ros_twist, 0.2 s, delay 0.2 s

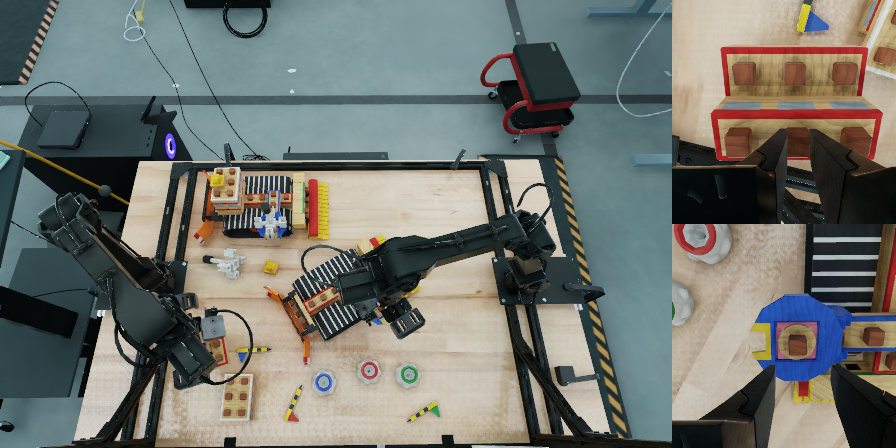R -83 -91 172, 0 0 -100, 87 49 0, 30. L -164 309 143, 1 2 -100, -96 -28 -1, 13. Camera -304 19 1016, 43 -1 -90, -1 -100 0

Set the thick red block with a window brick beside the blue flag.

right_twist: {linear: {x: 0.000, y: 0.000, z: 0.000}, angular: {x: 0.00, y: 0.00, z: 0.00}}
right_gripper: {position: 0.031}
left_twist: {linear: {x: 0.009, y: -0.004, z: -0.085}, angular: {x: 0.01, y: 0.00, z: 0.06}}
left_gripper: {position: 0.000}
